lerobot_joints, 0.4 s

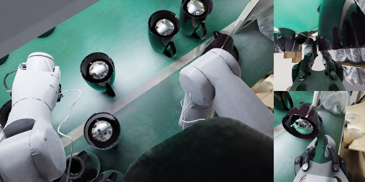R joints 12 -98 -91 -108 155 5 -73, 319 -409 104, 42 -82 -38, -77 -54 34, 18. L joints -23 -96 83 -53 27 -54 -19, 573 314 196, 17 58 -80, -92 38 8, 6. Camera 184 38 1045, 26 -13 -96, -45 -89 0
{"right_j1.pos": 12.0, "right_j2.pos": -98.4, "right_j3.pos": -91.2, "right_j4.pos": -108.1, "right_j5.pos": 155.0, "right_j6.pos": 4.9, "right_j7.pos": -73.2, "right_grip.pos": 15, "left_j1.pos": -22.8, "left_j2.pos": -95.6, "left_j3.pos": 83.5, "left_j4.pos": -52.7, "left_j5.pos": 27.3, "left_j6.pos": -53.6, "left_j7.pos": -19.3, "left_grip.pos": 5}

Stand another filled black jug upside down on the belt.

{"right_j1.pos": 12.0, "right_j2.pos": -98.4, "right_j3.pos": -91.2, "right_j4.pos": -108.1, "right_j5.pos": 155.0, "right_j6.pos": 4.9, "right_j7.pos": -73.2, "right_grip.pos": 15, "left_j1.pos": -22.5, "left_j2.pos": -95.8, "left_j3.pos": 83.9, "left_j4.pos": -52.4, "left_j5.pos": 27.4, "left_j6.pos": -53.8, "left_j7.pos": -19.7, "left_grip.pos": 0}
